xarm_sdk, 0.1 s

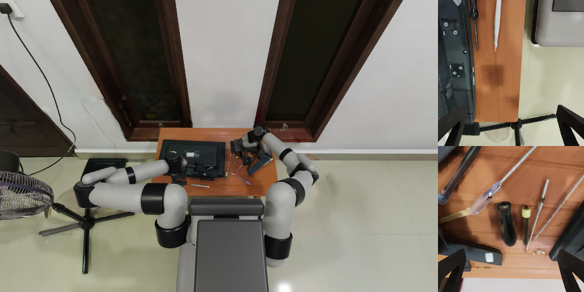R 507 -105 72, 24 7 -97, -13 99 4, 89. L 304 193 154, -1 1 -100, -100 -2 1, 89. Camera -192 20 1191, 54 0 -84, 1 -100 1
right.set_servo_cartesian([507.3, -105.0, 72.4, 177.5, 14.3, -173.3])
right.set_gripper_position(843)
left.set_servo_cartesian([304.1, 192.6, 154.4, 179.3, 0.7, -88.9])
left.set_gripper_position(845)

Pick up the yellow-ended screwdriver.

right.set_servo_cartesian([518.2, -89.7, 67.8, 179.7, 15.0, -169.3])
